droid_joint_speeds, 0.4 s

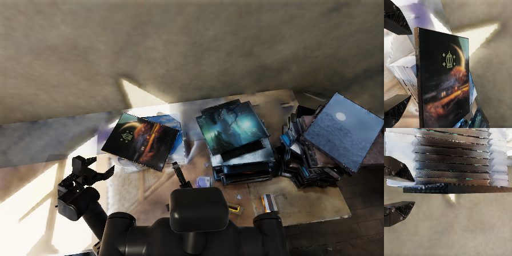R joints 5 -16 60 -100 86 34 -10, 376 95 234, 89 45 1, -1 -1 100, 37. L joints 5 8 46 -129 -31 46 -92, 371 434 295, 72 -33 -60, -41 -91 1, 103. Camera -12 12 1349, 48 0 -88, 1 -100 1

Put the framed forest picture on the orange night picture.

[0.01, 0.30, -0.16, 0.20, 0.01, 0.55, -0.01, 0.63, 0.00, 0.00, 0.00, 0.00, 0.00, 0.00, 0.00, 0.00]
